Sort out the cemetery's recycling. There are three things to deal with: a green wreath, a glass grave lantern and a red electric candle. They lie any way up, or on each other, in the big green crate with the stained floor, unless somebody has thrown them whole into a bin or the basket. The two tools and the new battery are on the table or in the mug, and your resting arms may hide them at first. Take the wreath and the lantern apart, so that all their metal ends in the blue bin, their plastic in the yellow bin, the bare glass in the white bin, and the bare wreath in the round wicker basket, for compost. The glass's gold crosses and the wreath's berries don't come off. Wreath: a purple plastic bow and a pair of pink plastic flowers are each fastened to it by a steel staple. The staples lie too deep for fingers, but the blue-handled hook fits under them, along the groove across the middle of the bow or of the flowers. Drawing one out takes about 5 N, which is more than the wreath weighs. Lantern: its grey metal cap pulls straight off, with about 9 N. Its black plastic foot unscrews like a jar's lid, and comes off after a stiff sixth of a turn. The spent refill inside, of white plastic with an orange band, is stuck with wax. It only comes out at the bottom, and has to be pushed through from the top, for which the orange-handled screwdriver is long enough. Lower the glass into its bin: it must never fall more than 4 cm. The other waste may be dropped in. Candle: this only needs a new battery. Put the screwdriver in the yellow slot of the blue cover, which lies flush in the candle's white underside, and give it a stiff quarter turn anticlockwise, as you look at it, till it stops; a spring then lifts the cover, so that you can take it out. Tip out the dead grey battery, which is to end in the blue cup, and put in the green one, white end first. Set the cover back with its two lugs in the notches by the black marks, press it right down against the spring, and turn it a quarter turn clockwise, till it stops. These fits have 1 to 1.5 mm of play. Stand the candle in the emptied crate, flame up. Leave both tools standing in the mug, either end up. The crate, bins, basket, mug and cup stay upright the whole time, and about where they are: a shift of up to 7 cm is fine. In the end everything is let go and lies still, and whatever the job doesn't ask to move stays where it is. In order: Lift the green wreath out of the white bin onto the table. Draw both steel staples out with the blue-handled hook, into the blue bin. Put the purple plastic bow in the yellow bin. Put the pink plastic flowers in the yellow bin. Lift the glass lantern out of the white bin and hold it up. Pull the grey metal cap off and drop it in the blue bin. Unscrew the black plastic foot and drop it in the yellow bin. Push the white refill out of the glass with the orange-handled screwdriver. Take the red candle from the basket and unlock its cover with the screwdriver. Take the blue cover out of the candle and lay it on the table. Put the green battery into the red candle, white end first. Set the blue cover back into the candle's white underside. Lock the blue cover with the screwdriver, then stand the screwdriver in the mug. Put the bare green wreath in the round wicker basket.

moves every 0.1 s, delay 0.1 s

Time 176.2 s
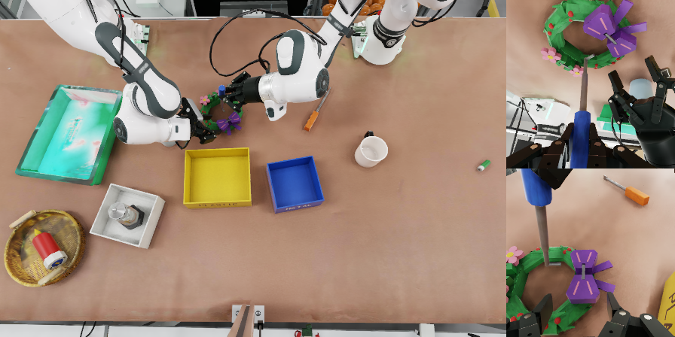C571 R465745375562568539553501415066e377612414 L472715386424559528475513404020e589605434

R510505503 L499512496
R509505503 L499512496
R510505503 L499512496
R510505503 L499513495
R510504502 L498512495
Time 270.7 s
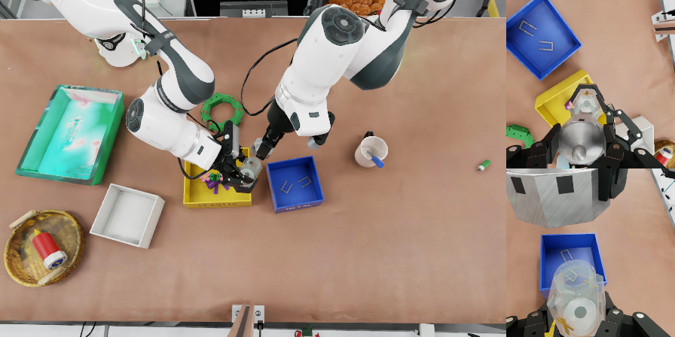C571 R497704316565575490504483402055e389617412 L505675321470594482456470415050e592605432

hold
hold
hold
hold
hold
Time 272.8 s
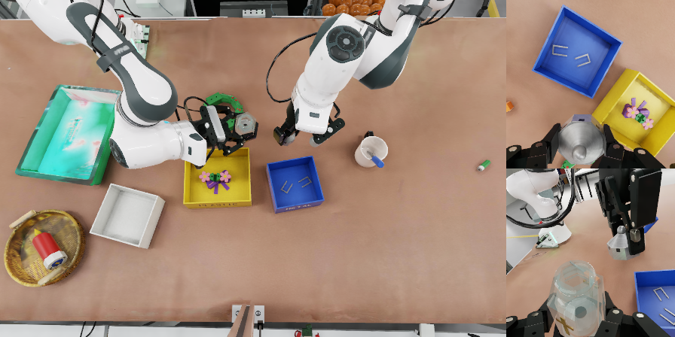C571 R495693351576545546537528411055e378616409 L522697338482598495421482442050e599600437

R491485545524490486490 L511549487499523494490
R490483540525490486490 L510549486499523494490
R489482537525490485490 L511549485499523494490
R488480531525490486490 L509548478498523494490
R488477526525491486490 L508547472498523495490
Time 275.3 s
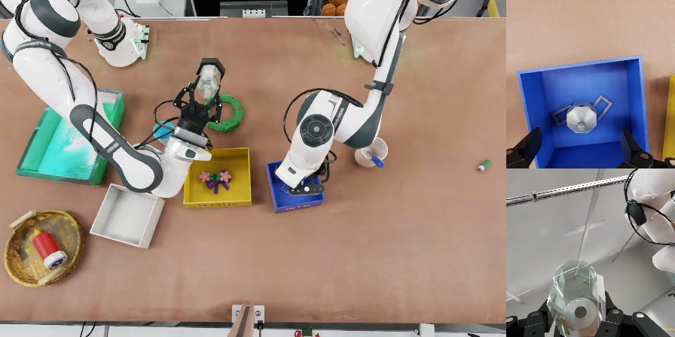C571 R469677376542453577587546481055e369647387 L532735320501600499400501496088e584620417

R500485501506498501490 L500491495
R500486501506498501490 L500491494
R500486501506498501490 L500491494
R500486501506499500490 L500493494
R500486501506499500490 L500496494
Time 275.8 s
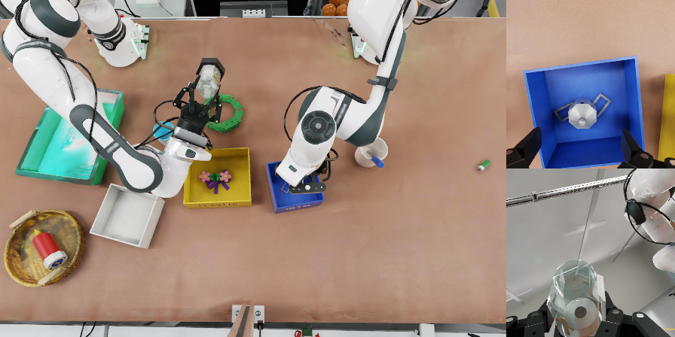C571 R469677376542453577587546481055e369647387 L532731320500600500400500497088e585618418

R500486501506499500490 L500499495
R500486501506499500490 L500501495
R500486501506499500490 L500501495
R500488501506499500490 L500501495
R499492502505499500490 L500501495
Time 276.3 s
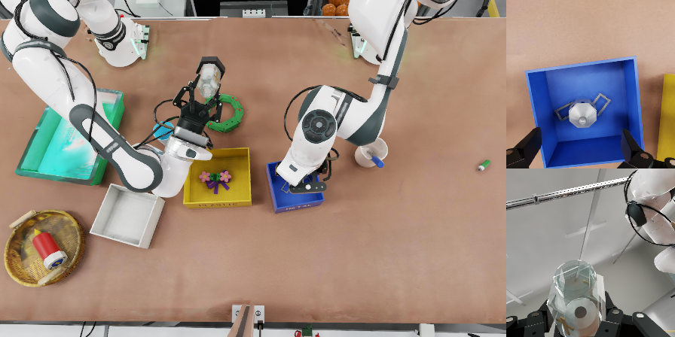C571 R469675375541451577587546482055e368647387 L532730320500600500400500497088e585618418

R499496502503499501490 L500501494
R499499502 L499502495
R499499502 L498503495
R499499502 L498505497
R499499502 L497505497
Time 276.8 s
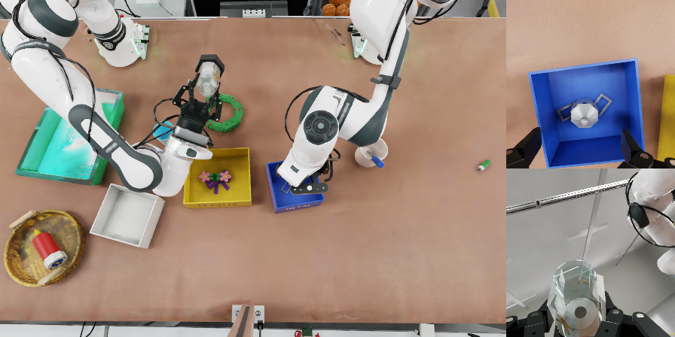C571 R469674375541450576587547484055e368647387 L533729319500600500400500497088e585618417

R499499502 L497505497
L497505497
L497505497
L497505497
L497505497
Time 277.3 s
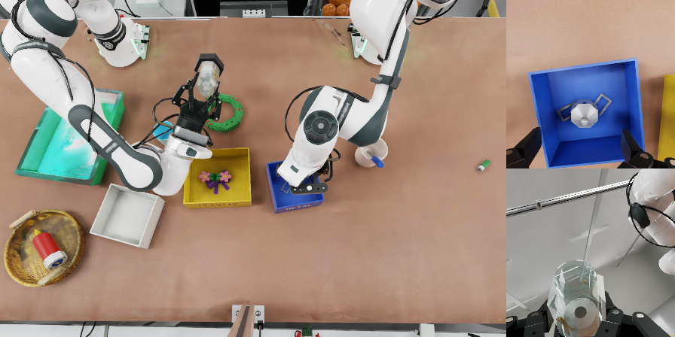C571 R469674376541449576587547485055e367647387 L533729319500600500400500497088e585618417

L497504497
L497503498
L498502499
hold
hold
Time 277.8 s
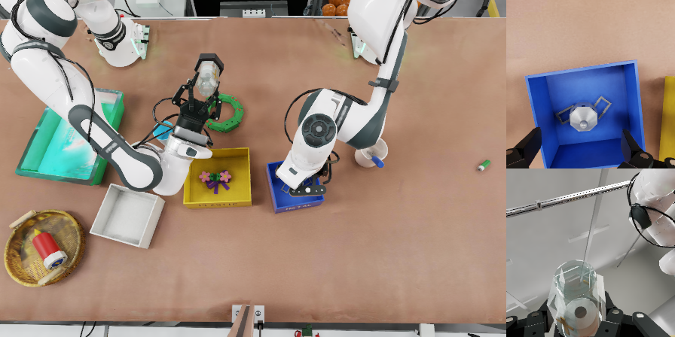C571 R469674376541449575587547485055e367647387 L533731318501600500400501498088e585619417

L499499501
L499499501
L499499502
L499499502
L499479511497502498500
L499458520494504494500
L499439529491506492500
L501427538490505490500
L505424544490505490500
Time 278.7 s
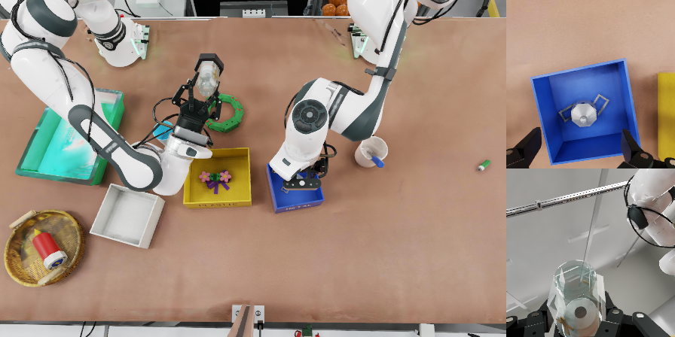C571 R469674376541449575587547485055e367647387 L530721320506600494400506504088e586616421

L509427547490504490500
L511433546490504490500
L511437545490504490500
L508444544489505490500
L504448543488506490500
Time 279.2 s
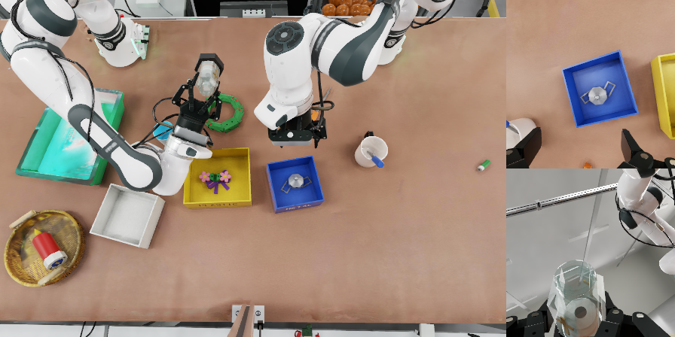C571 R469674376541449576587547485055e367647387 L529693332519596480403522511088e592604435

L500455543487507489500
L497460543487508488500
L493467543486508487500
L490472543485509487500
L486478543484510486500
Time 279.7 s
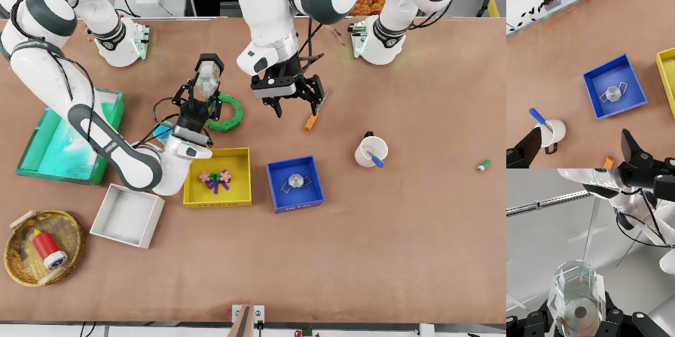C571 R469674376541449576587547485055e367647387 L526675345532587462410541517088e596598445

L484482542484511485500
L483487542483511485500
L481490541483512484500
L480494540482512484500
L479497538482513484500
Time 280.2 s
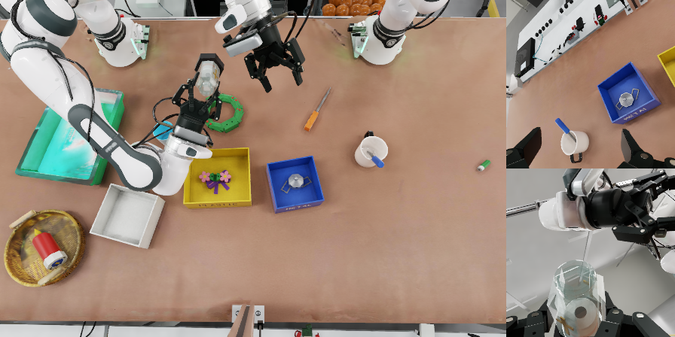C571 R469674376541449576587547485055e367647387 L518667359541568440424562519088e594598451

L478502537482513484500
L477505536482513483500
L476509536481512483500
L475510535481513483500
L474513535481513483500
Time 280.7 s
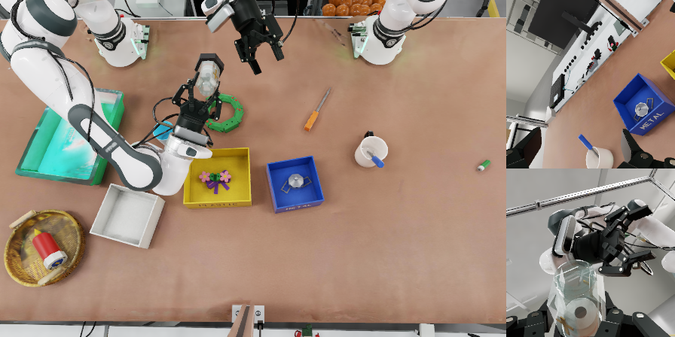C571 R469674376541449576587547485055e367647387 L509665372543543420444581514088e588600457

L474515536481513483500
L474516535481513483500
L473517534481513483500
L471518532482514484500
L469518530482514484500
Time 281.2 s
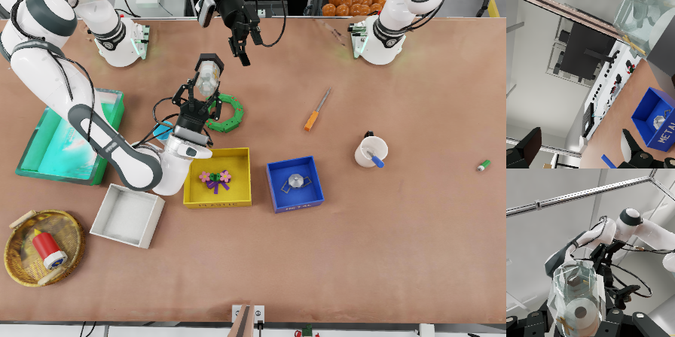C571 R469674376541449576587547485055e367647387 L498669385536514408466594501088e577606463

L467519526483513484500
L466519524483513484500
L462520521484512484500
L459520519485512484500
L456520518485511484500
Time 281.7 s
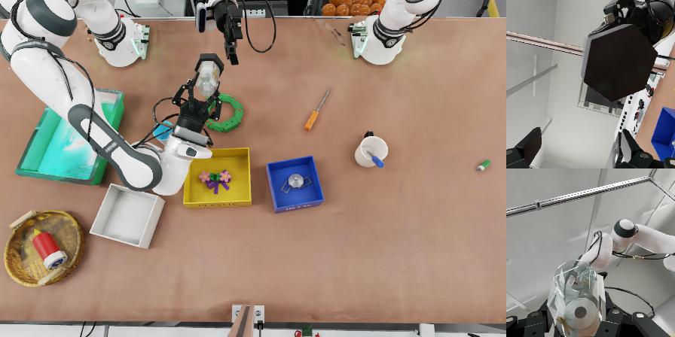C571 R469674376541449576587547485055e367647387 L486676393521488403484598485088e567616468

L457518516486510486500
L466513512489507489500
L469510508490507490500
L472506504491506491500
L475503503492506492500
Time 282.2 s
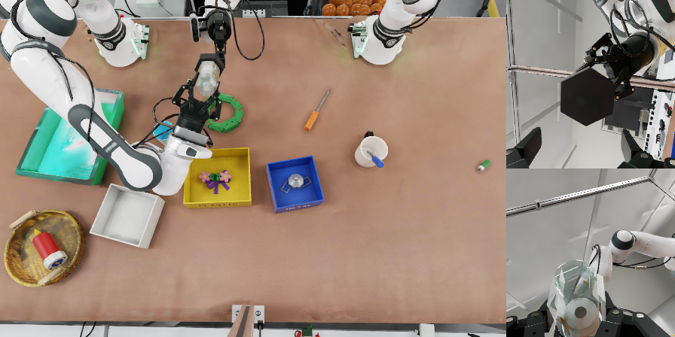C571 R469674376541449576587547485055e367647387 L473683397508472404496596472088e558626471

L482500499494504494500
L488498496496503496500
L491496494498503497500
L493495494499503497500
L493496493499503497500
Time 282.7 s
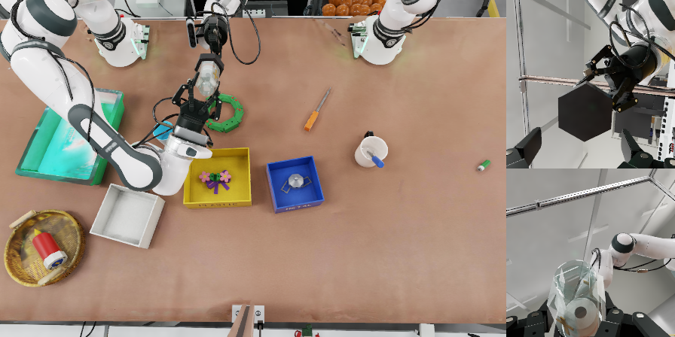C571 R469674376541449576587547485055e367647387 L470683395505466406499594466088e556630471

L493498493500503497500
L493499492500503497500
L493500495501503497500
L493501497501503497500
L494501499501503497500
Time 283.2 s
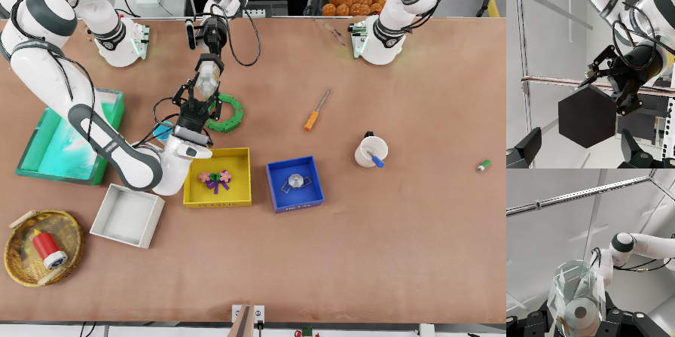C571 R469674376541449576587548485055e367646387 L469681393505465406500594465088e555630471

L494501500501503498500
L494502500501503498500
L494502500501503498500
L494502500501503498500
L494502500501503498500
L494502500501503498500
L495501500501503498500
L497500501
hold
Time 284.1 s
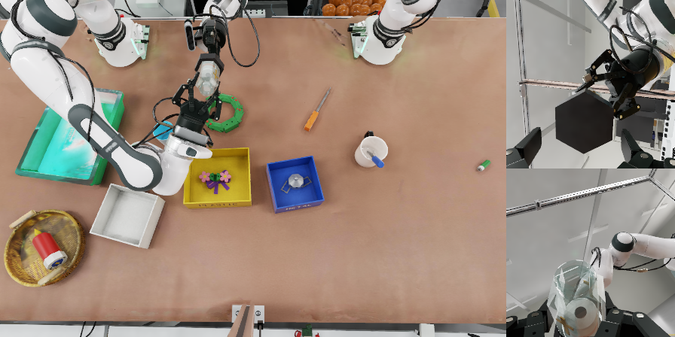C571 R469674376541449576587548485055e367646387 L468682392503466406500594466088e555630471

L501499502
L501499502
L502499502
L502499501
L502499501
L502499501
L502499501
L502499501
L502499501
L503499501
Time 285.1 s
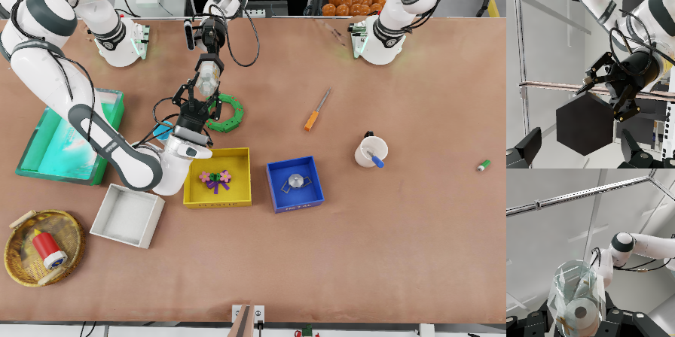C571 R469674376541449576587548485055e367646387 L467682393502466406500594466088e556630471

L503500500
L503500500
L503499500
L502499500
L501498497
L500498495
L500498492
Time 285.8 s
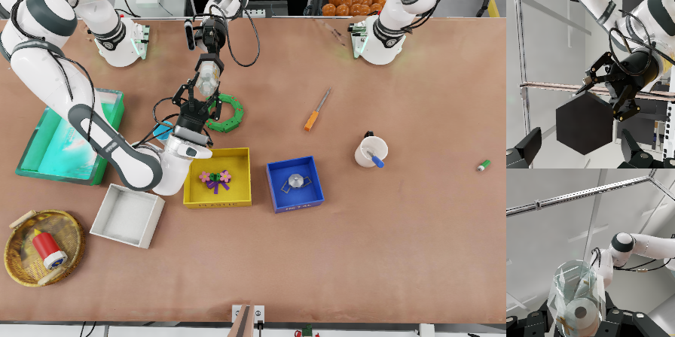C571 R469674376541449576587548485055e367646387 L467682393501466406501594466088e556630471

L499498491
L500498490
L500497490
L500497489
L500497489
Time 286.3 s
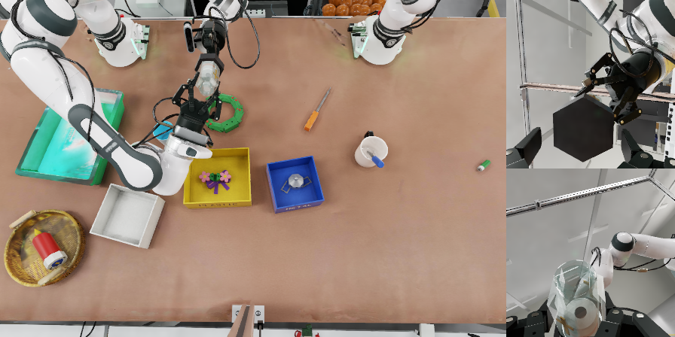C571 R469674376541449576587548485055e367646387 L467681390501465406501594465088e556630471

L501497488
L501496488
L501496488
L501496488
L501497491
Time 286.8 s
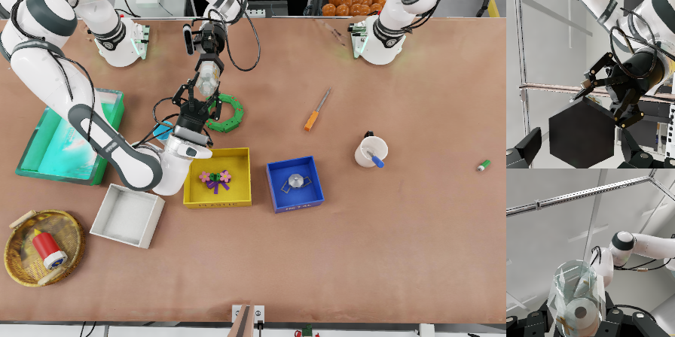C571 R469674376541449576587547485055e367646387 L467680387501465406501594465088e556630470

L501498494
L501499496
L501499497
L501499498
hold
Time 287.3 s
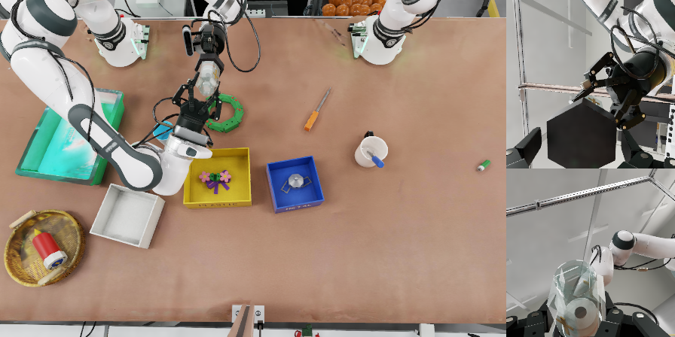C571 R469674376541449576587547485055e367646387 L467680385501465406501594465088e556629469

hold
hold
L501502501
L501502501
hold
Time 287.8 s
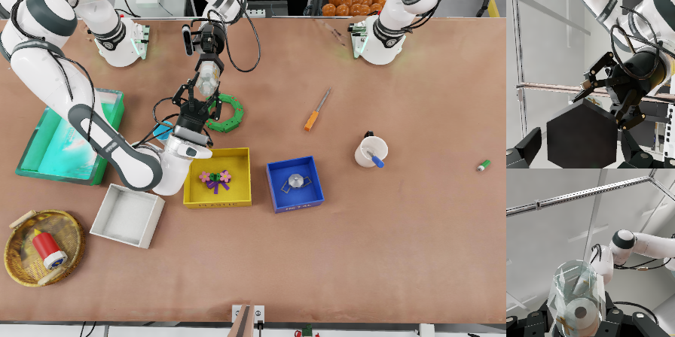C571 R469674376541449576587547485055e367646387 L467680385501466406500594466088e556629468

hold
hold
L500499500499499500460
L500499500499499500460
L500499500499499500460
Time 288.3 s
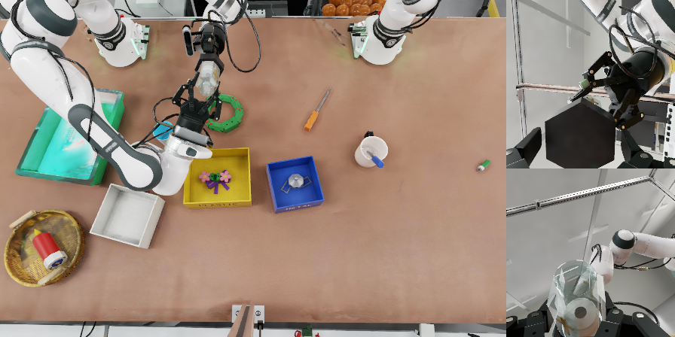C571 R469674376541449576587547485055e367646387 L467680385501466406501594466080e556629468

L500499500499499500460
L500499500499499500460
L500499500499499500460
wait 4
L500500500499504512490
L500500500499508523490
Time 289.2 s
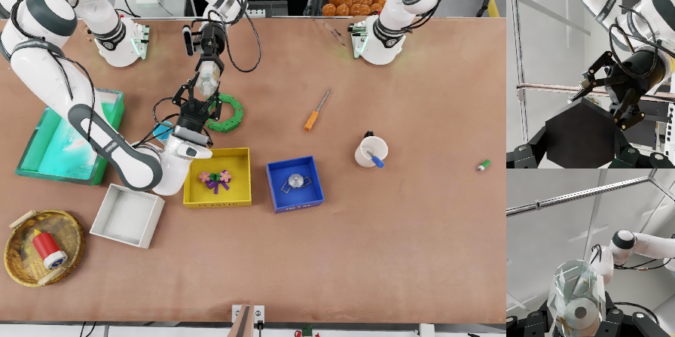C571 R469674376541449576587547485055e367646388 L467680385501466406501594466072e556629468

L500500500499512533490
L500501500499513538490
L499501500499514539490
L499501500499514540490
L499501500499514540490
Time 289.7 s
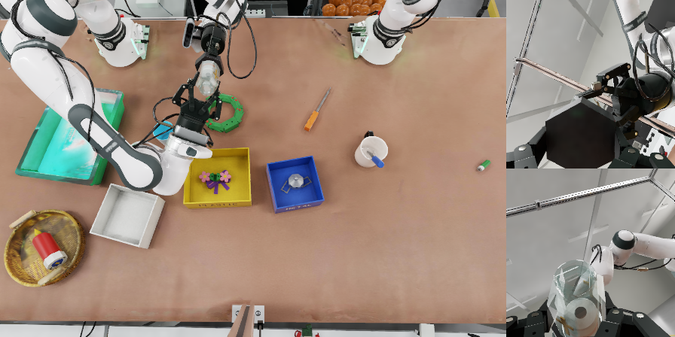C571 R469673376541449576587547485055e367646388 L467680385501465406461586468072e556629468

L499501500500515540490
L499501500500515540490
L499501500500515540490
L499502501500512532490
L499502503501508523490
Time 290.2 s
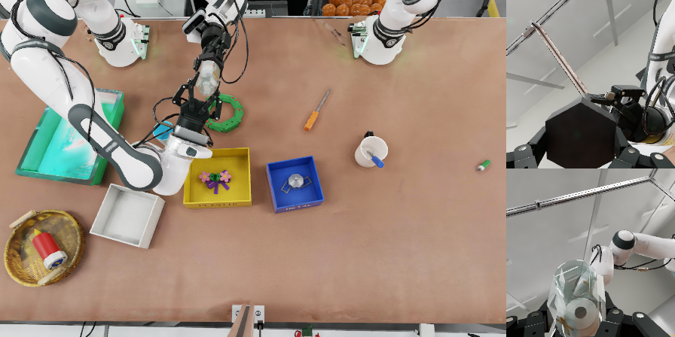C571 R469673376541449576587547485055e367646388 L467679385501464407420556478072e556629468

L499503505501506517490
L499503506501505514490
L500504507501503509490
L500504508501501505490
L500505510501501503490
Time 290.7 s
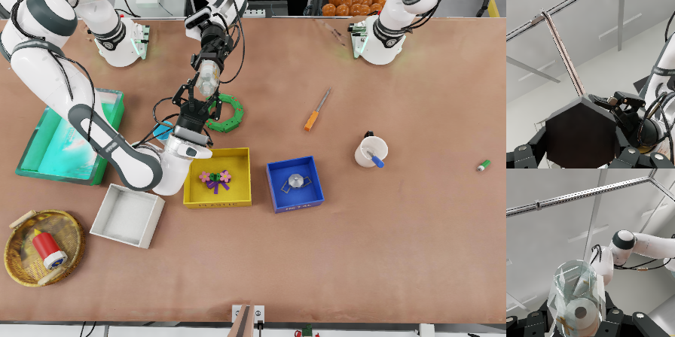C571 R469674376541449576587547485055e367646388 L467680386501465406412544482072e556629469

L500505512501500501490
L500506514501500500490
L500506516501499499490
L500507517501498497490
L501507516501498496490
L501507514501497496490
L502507513501497496490
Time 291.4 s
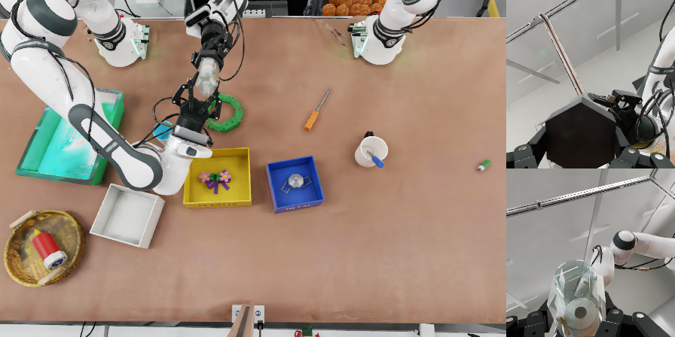C571 R469674376541449576587547485055e367646388 L466681389500465406414547482072e556629469

L502509516501497497490
L502512520501498498490
L502513523
L501513523
L501512520
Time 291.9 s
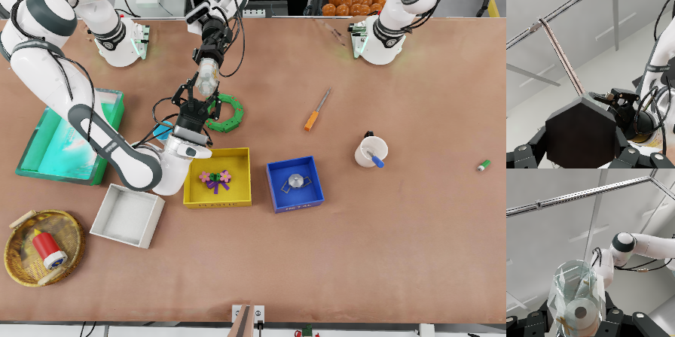C571 R468674376541449576587547485055e367646388 L466682395500464407415550481072e556630472

L501510513
L502509510
L502509509502498501490
L501509510502498501490
L501509512502498501490
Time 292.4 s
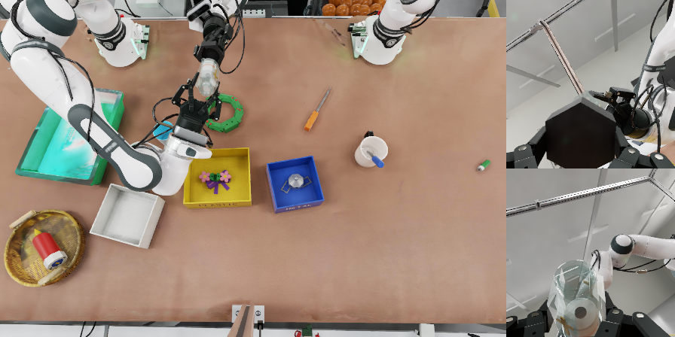C571 R469674376541449576587547485055e367646388 L466684399499464407416551481072e555631473

L501509513
L500509511
L500508508
L500507505
L500506503501497501490
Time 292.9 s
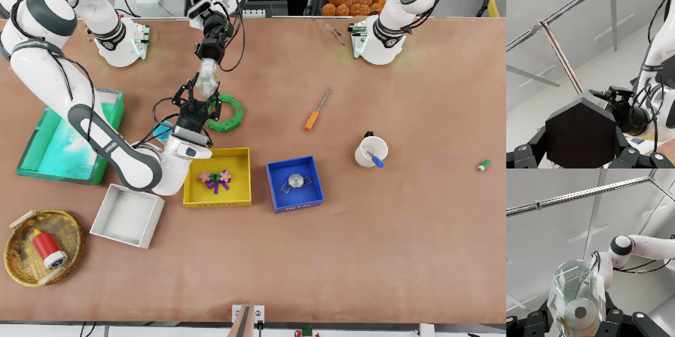C571 R469674376541449576587547485055e367646388 L466685402499464407416551482072e555631475

L500506503501497501490
L500506503501498501490
L500506503
L500506503
L500506503
L500506503
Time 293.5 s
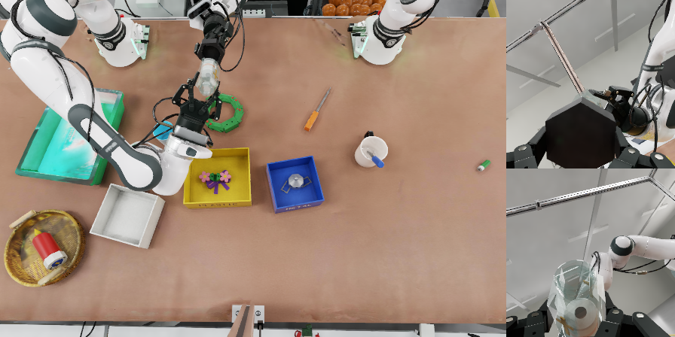C571 R469674376541449576587547485055e367646388 L467685402499464407416551481072e555631475

L500505502
L499503502
hold
hold
hold
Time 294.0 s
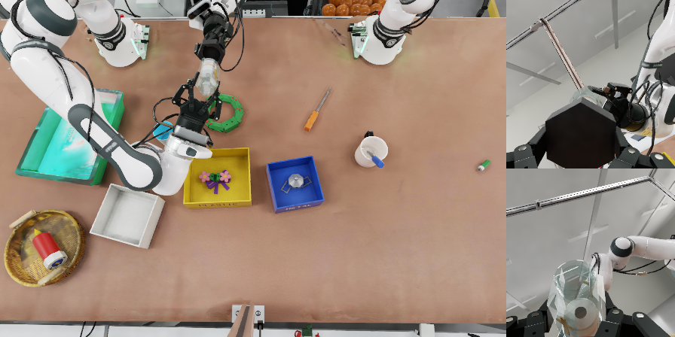C571 R469674376541449576587547485055e367646388 L466687403500465406416551481072e555632475

hold
hold
hold
hold
hold
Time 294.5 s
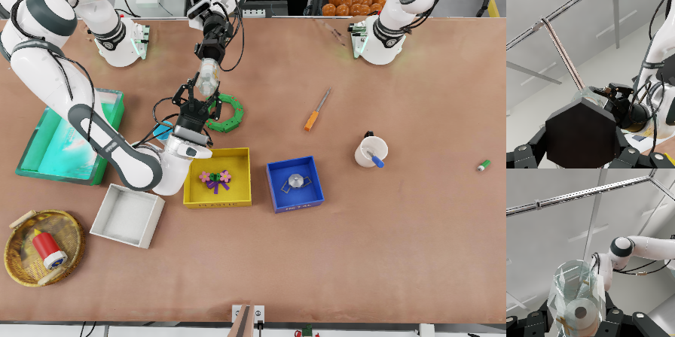C571 R469674376541449576587547485055e367646388 L467686403501465406416550480072e555633476

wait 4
R487500507 L500504507
R474500515 L501507514501500500490
R468499518 L501508518
R459497523 L509503503506503498490
R455495527 L517498485510505496490
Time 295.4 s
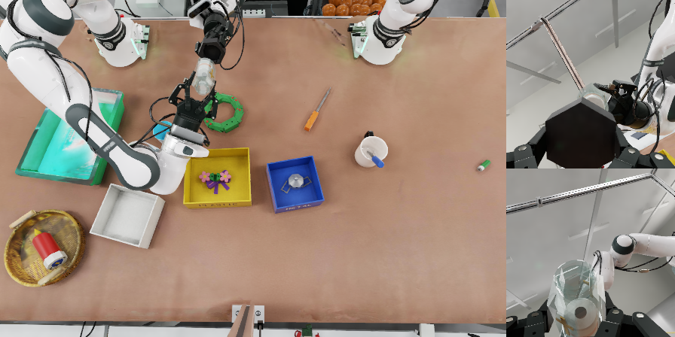C571 R465675378540450576587547485055e365645388 L467688406501466406416551481072e555632476

R457494528 L524495471514507495490
R456493531 L530490460517509494490
R455493532 L533485455520511493490
R458494531 L531484460518512493490
R456494531 L526485463518513492490
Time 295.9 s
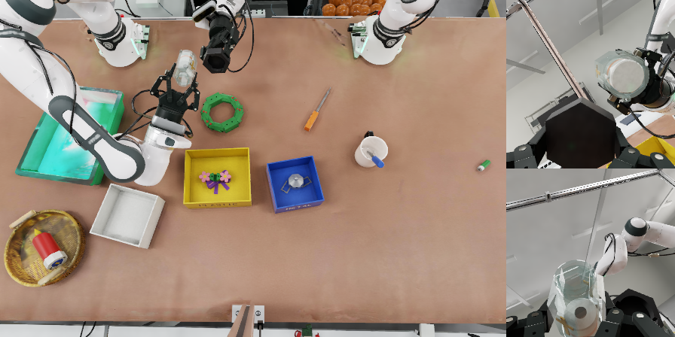C571 R451675385540449576587547486055e357638391 L471688395495481402418556493072e562621472

R454494531 L521486467518514492490
R458494528 L516489474516513493490
R469494521 L511489471517513492490
R481493515 L506489468518514492490
R489493511 L503489463520515491490
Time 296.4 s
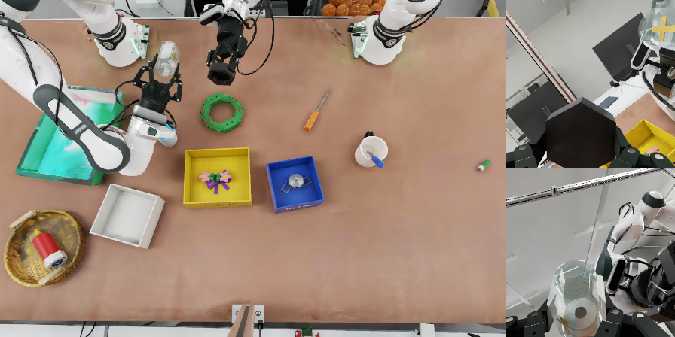C571 R439675392540449576587547486055e352631395 L474684380483503401422561515072e577607463

R492494509 L503489460520515491490
R493494508 L503491460521516491490
R493495507 L501494462520516491490
R493495507 L498498463520515492490
R493495507 L496502463520514492490
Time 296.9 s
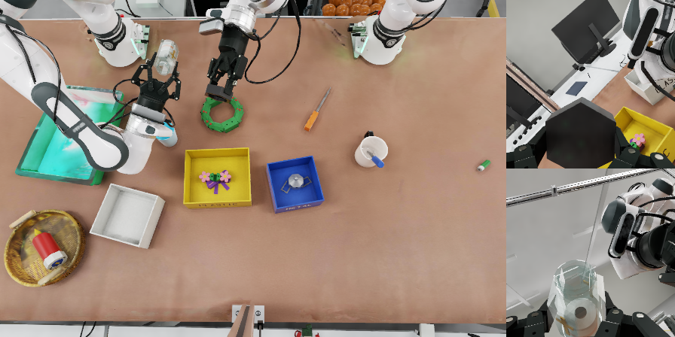C571 R438675393540449576587548486055e351630396 L473683363470532410434561544072e588601453

R493494506 L493508464520513492490
R493494506 L490513463520513492490
R493495505 L484522464518513493490
R494495504 L479530465517512494490
R494495504 L480528476512509496490
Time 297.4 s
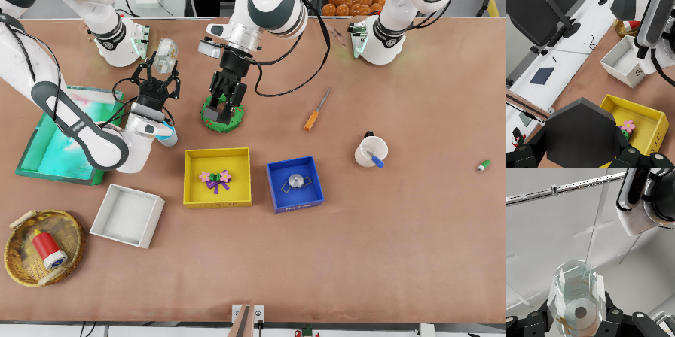C571 R438675394540449576587547485055e351629397 L473685347463558428448552568072e589602445

R495495504 L477532482510508496490
R495495504 L475534486510508497490
R495495503 L476530488510508497490
R495496503 L476532486509507498490
R495496503 L476534484509507499490
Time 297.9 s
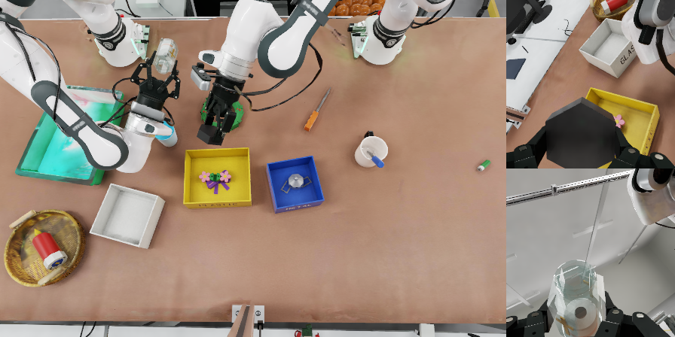C571 R438675394540450576587547485055e351629397 L467698339462570440458544579072e581610434

R495496503 L474536485509506499490
R495496503 L473539485509506499490
R495496503 L472540484509506498490
R496496502 L473539484509505498490
R497496502 L475540486508505498490
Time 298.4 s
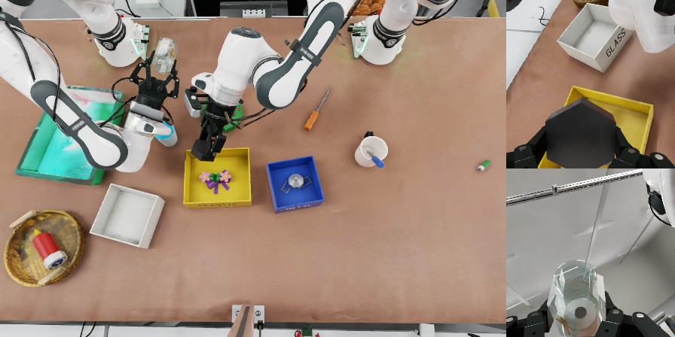C571 R437674394540449576587547485055e351628397 L460713334461578451465536586072e576621423

R500497501 L477541487507504499490
R501497500 L481532491505503500490
R501498499 L485533494504502501490
R501498498 L490534497503501501490
R501498498 L493522500502501501516
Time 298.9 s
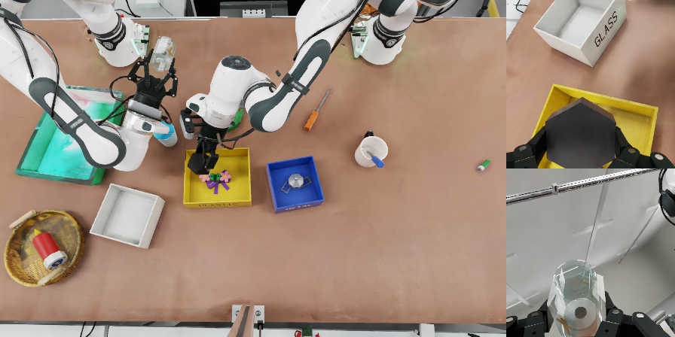C571 R436674395541450576587547485055e351627398 L455729330462582458469532590072e571634415

R502498498 L493511501501501502516
R502498498 L493499500500501502516
R502498498 L494493500500501502513
R502498498 L495492501
R502498498 L496495502
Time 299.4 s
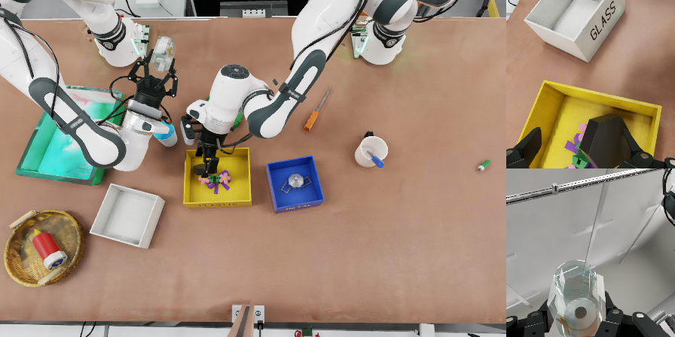C571 R436674395541450576587547485055e351627398 L454734329462582458469531590088e570638414

R502498498 L497496503
R502498498 L497497503
R502498498 L497497503
R502499499 L497497503
R501499499 L497497503
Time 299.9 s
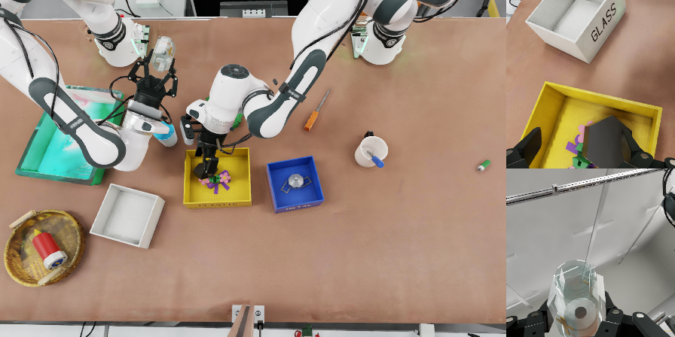C571 R436674395541449576587547485055e351627398 L454734329461582458469531590088e570638414

L497485503
L497475503
L499469503
L503474503
L506477503
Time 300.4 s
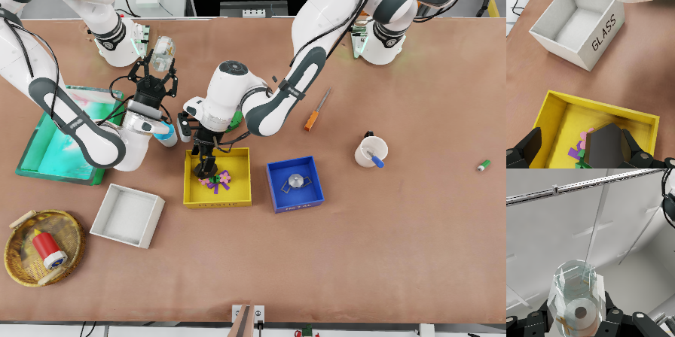C571 R436673395541449576587547485055e351627398 L451729329460581458469531590088e570637414

L507480504
L507483505
L507484505
L507485505
L508486505
